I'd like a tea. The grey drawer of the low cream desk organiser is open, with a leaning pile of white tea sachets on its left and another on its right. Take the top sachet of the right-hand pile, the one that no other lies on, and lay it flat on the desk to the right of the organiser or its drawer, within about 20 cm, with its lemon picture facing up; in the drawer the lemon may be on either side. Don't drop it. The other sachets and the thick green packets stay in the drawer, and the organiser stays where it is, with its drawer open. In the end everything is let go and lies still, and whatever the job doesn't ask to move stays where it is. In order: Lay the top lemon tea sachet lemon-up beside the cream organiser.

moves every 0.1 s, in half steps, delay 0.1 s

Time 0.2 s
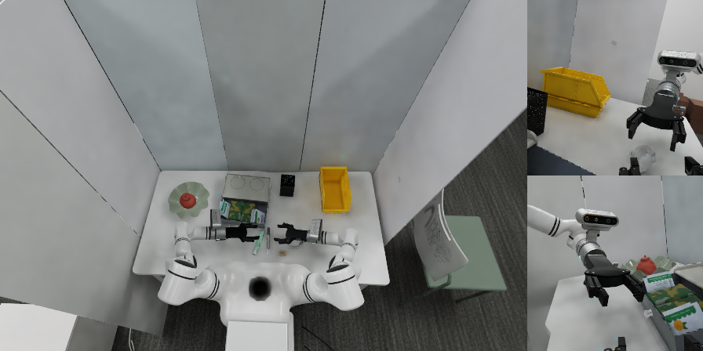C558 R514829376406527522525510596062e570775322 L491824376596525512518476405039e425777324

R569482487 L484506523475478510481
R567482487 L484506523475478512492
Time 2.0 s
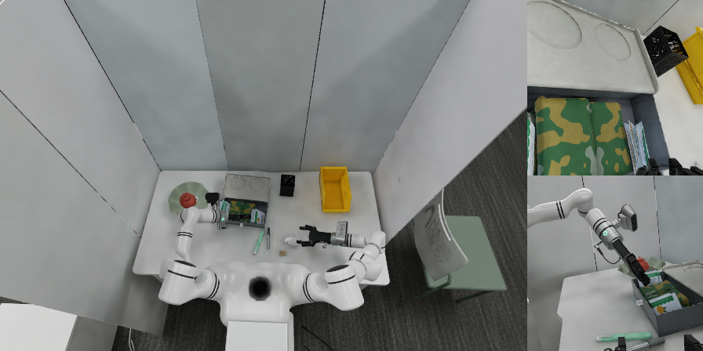C558 R537822371406527522526510596062e585768323 L480831397567568528574440470011e421777321

L509508507490492505500e491490517
L509508507490494505500e487488519
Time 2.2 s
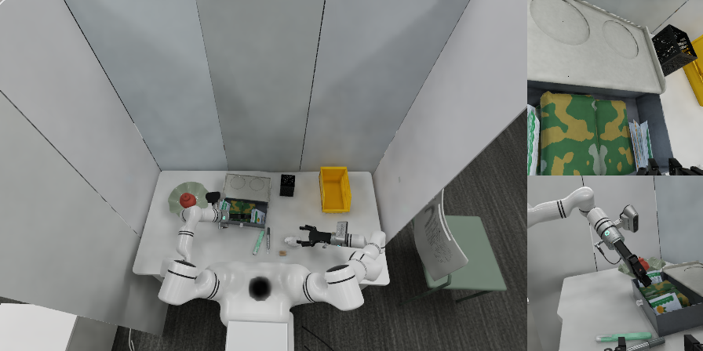C558 R537822371406527522526510596062e585768323 L481832398565570528576440474011e421776322

L501506510490492505500
L498504506496496504500
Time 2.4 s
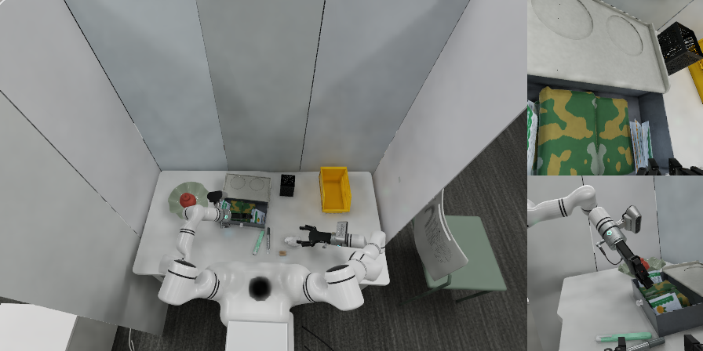C558 R537822371406527522526510596062e585768323 L482833399564572527577440479011e420775324

hold
hold
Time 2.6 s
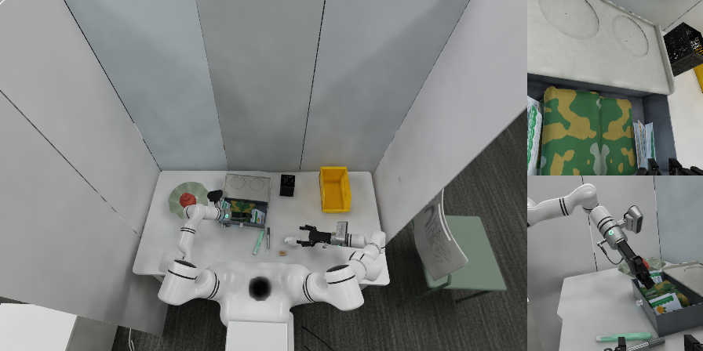C558 R537822371406527522526510596062e585768323 L481833399562573527578441480011e420775325

hold
L516512503498498500500
L529524506496498498500
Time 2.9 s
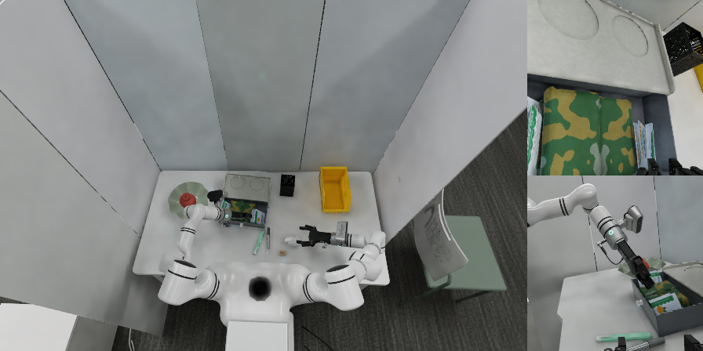C558 R537822371406527522526510596062e585768323 L482834399562574527578441481011e420775325

L535528507
L529526510
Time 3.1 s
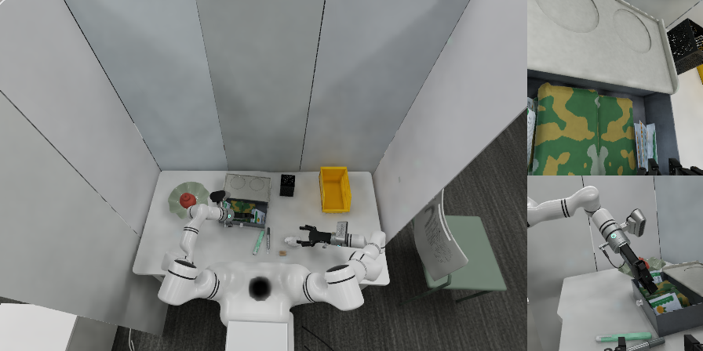C558 R537822371406527522526510596062e585768323 L484837400562574526578440482011e422775326

L523520508e499494512
L516516505e491492513
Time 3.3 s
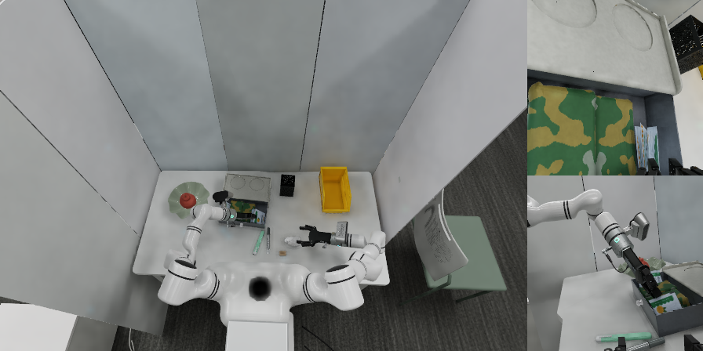C558 R537822371406527522526510596062e585768323 L487839400563574525578440482011e424775327

L505508510
L502506506
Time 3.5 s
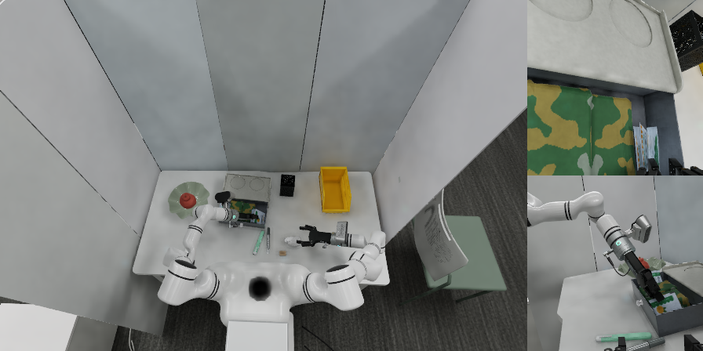C558 R537822371406527522526510596062e585768323 L489841401563574525578440482011e423774328

L502502502500500500488
L502500500500500500488
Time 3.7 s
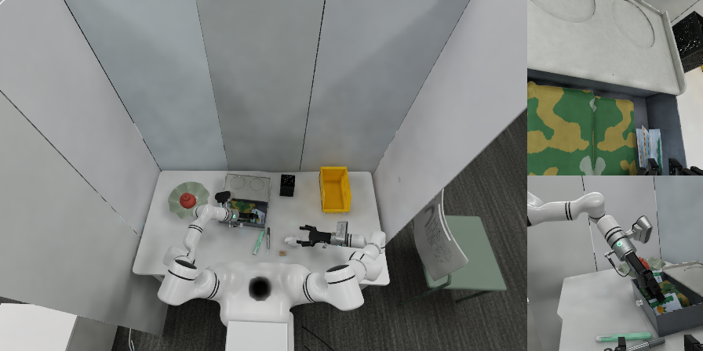C558 R537822371406527522526510596062e585768323 L489841402563574526578440482007e423774329

hold
hold
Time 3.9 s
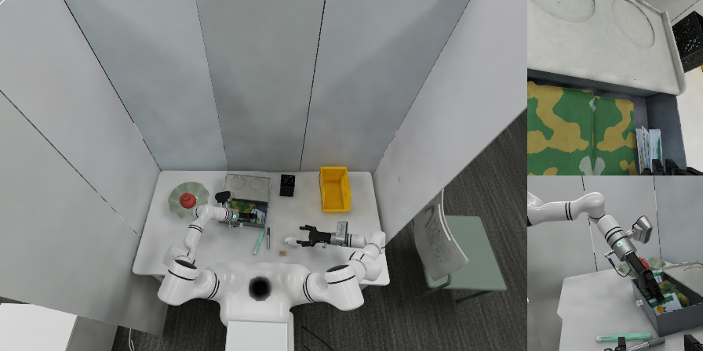C558 R537822371406527522526510596062e585768323 L489841401562574526578440482002e423774329

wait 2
L496490502
L492482503
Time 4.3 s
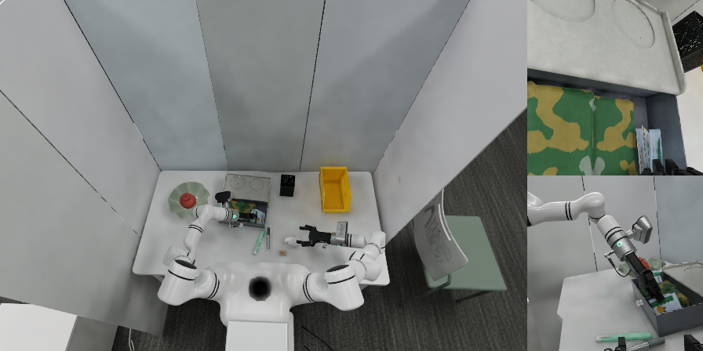C558 R537822371406527522526510596062e585768323 L489841401562574526578440482002e423774329

L484464505
L479452508e463482511
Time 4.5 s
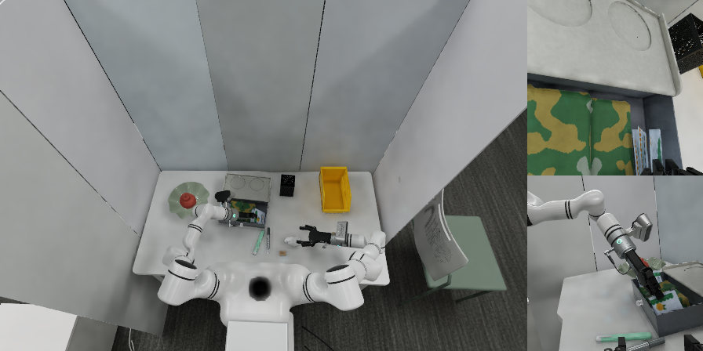C558 R537822371406527522526510596062e585768323 L488838402563574525578440482002e422774329

L483436511e461476517
L489426513
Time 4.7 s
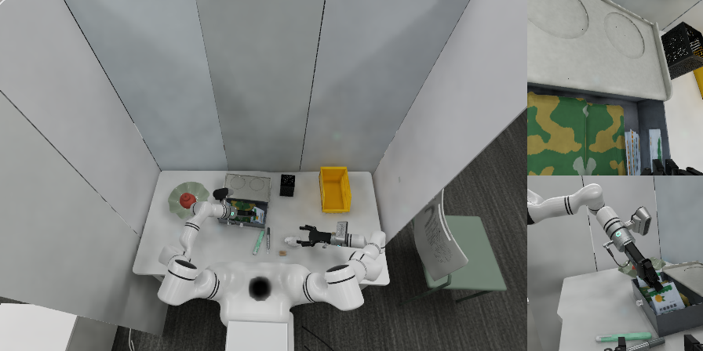C558 R537822371406527522526510596062e585768323 L487833402563574525578440483002e419772330

L513422513
L527428510
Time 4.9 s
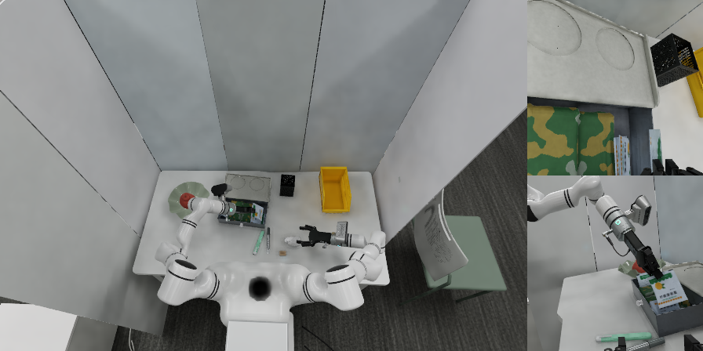C558 R537822371406527522526510596062e585768323 L487825403563574526578440483002e416770332

L518458505
L502488504
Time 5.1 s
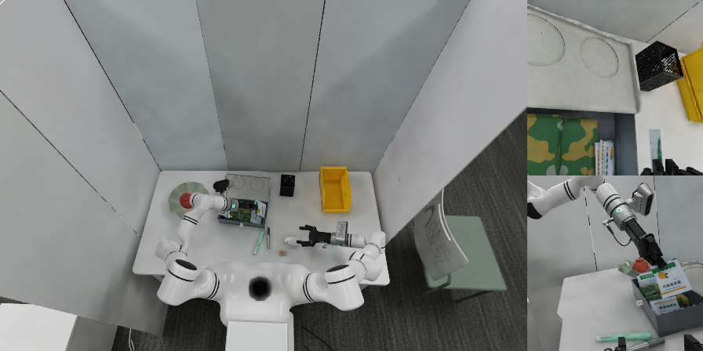C558 R537822371406527522526510596062e585768323 L490819404563573526578439482002e417768335

L492502503
L494500502
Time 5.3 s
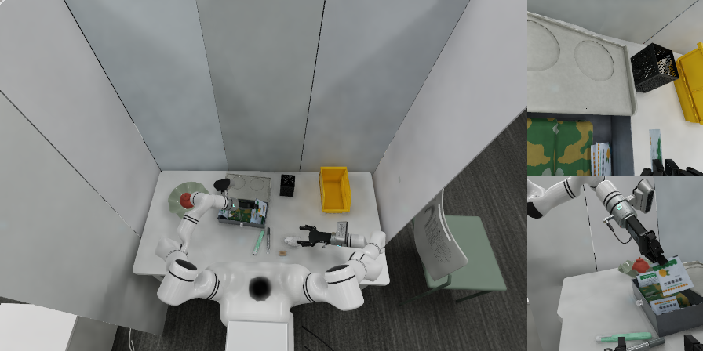C558 R537822371406527522526510596062e585768323 L491818404563573526578440482002e417768335

L496500502
L496500502
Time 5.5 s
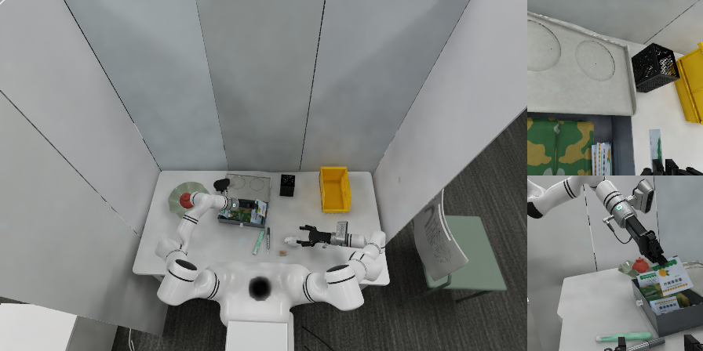C558 R537822371406527522526510596062e585768323 L490818404563574526578440482002e417768335

hold
hold
hold
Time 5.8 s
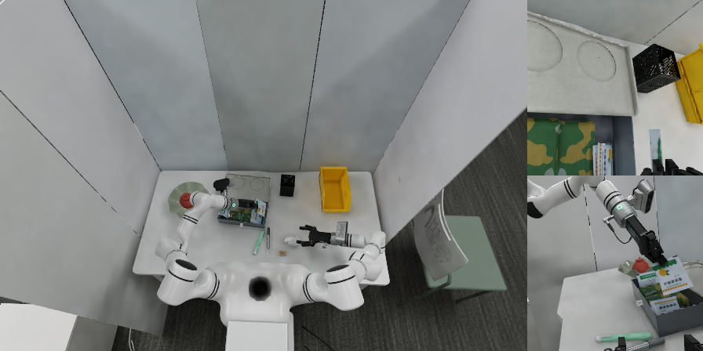C558 R537822371406527522526510596062e585768323 L490818404563574526578440482002e416768335

hold
L530502504498490498498
L559502510496482494498
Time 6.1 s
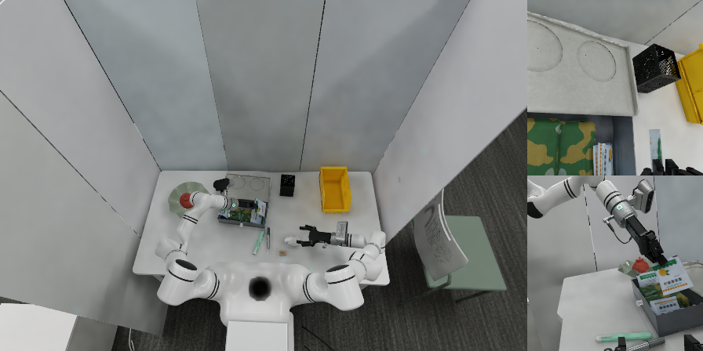C558 R537822371406527522526510596062e585768323 L490818405562574527578440484002e417768335

L562498503500488494498
L561500506500488494498
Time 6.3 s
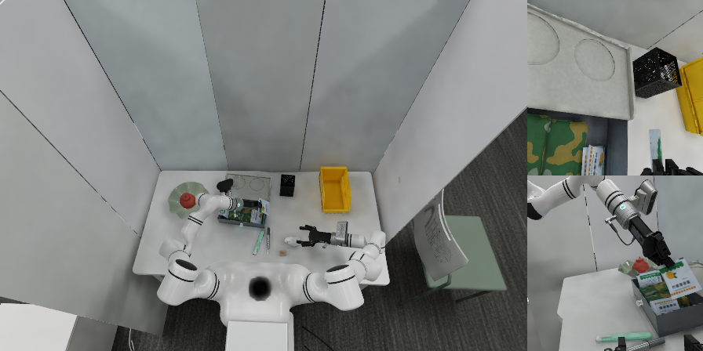C558 R537822371406527522526510596062e585768323 L496819405562573529578438490002e421770335

L569504509498482494498
L560504504498488494498
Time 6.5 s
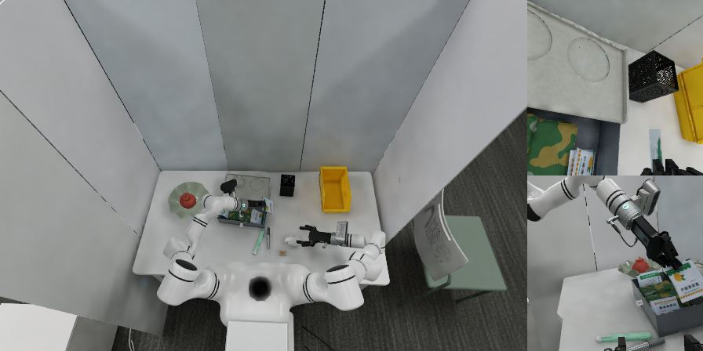C558 R537822371406527522526510596062e585768323 L501819407561572533577437495002e424771335

L560506504498488494498e523500506
L565514509496480494498e527498508
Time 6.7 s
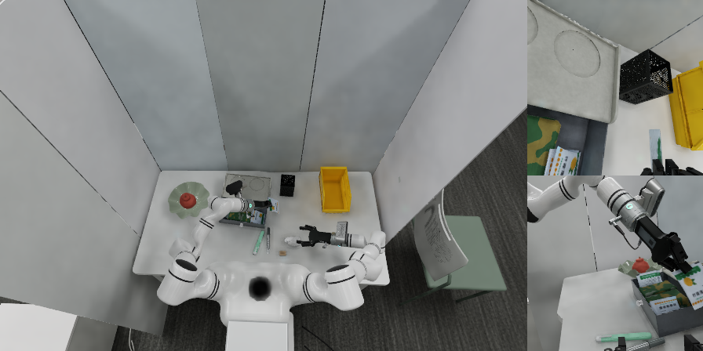C558 R537822371406527522526510596062e585768323 L507820407561571535576435500002e428772335

L555506508500488496498
L555512508500488496498
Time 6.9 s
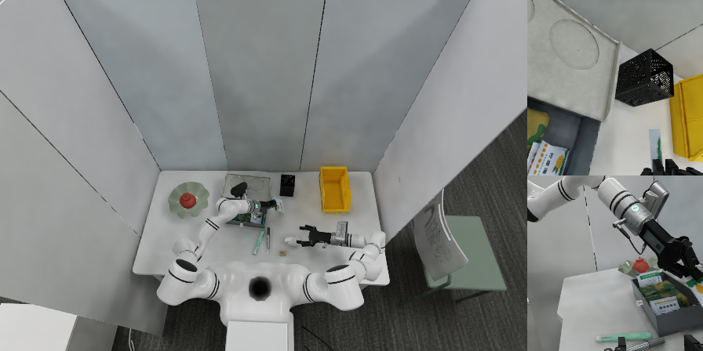C558 R537822371406527522526510596062e585768323 L513821408560571538575434506002e431772336

L563522509498482494498
L558516500498488494498e528498504
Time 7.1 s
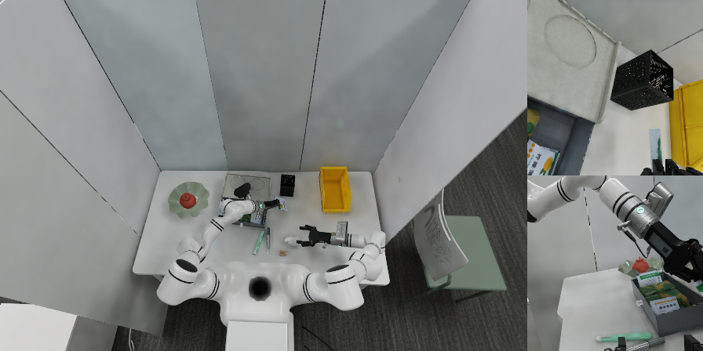C558 R537822371406527522526510596062e585768323 L518823410558570541573433511002e435772336

L554524498500488494498e525496506
L549536512500482494498
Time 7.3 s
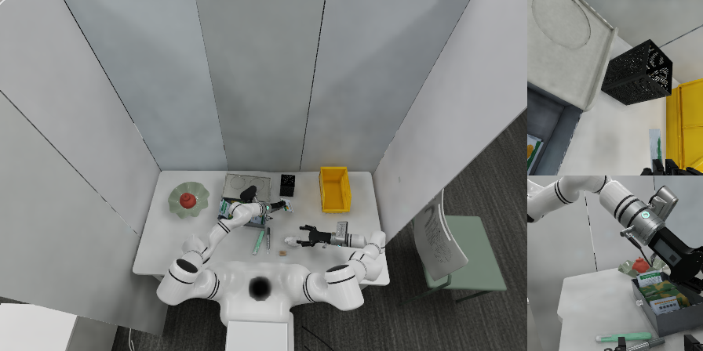C558 R537822371406527522526510596062e585768323 L524825410557570543571432516002e439772336

L544532503498488496498
L544534497498488494498
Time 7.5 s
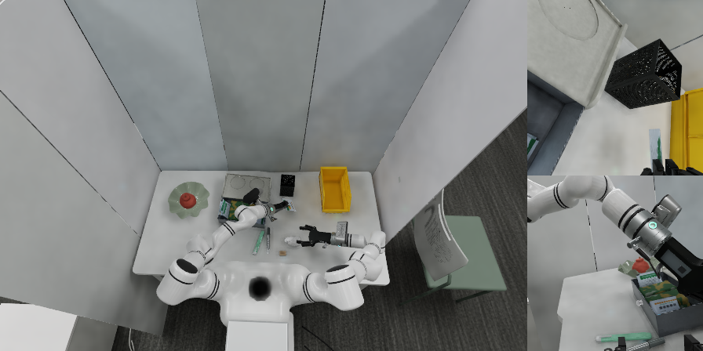C558 R537822371406527522526510596062e585768323 L527829411555569546569431521002e442772336

L534552503498482494499
L524544502500488496498
